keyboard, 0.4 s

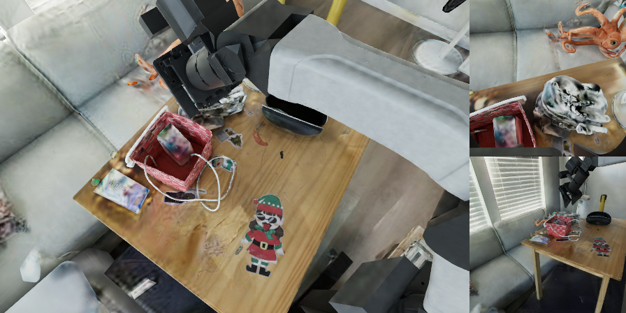R -57 385 318, -40 74 54, 76 -7 65, 62. Camera 545, 1 89 45, 100 -1 0

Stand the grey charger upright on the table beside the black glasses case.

> a22 f12 s30 k2 q4 l2 x1
